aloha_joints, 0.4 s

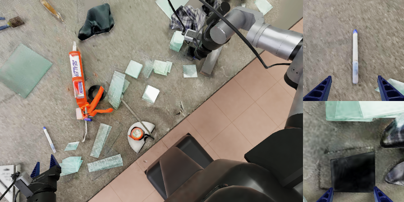R joints -29 -72 42 -75 -83 53 -112, 363 -462 13, 22 10 -97, 42 -91 0, 50. L joints 11 34 12 -110 51 42 109, 412 359 96, 80 -17 -58, -21 -98 0, 60. Camera 234 -62 822, 11 -9 -99, -65 -76 0
[0.198, 0.592, 0.207, -1.926, 0.898, 0.729, 1.903, 0.58, -0.508, -1.263, 0.727, -1.301, -1.457, 0.927, -1.957, 0.48]

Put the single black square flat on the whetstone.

[0.198, 0.592, 0.207, -1.926, 0.898, 0.729, 1.903, 0.58, -0.505, -1.280, 0.724, -1.324, -1.460, 0.931, -1.944, 0.07]
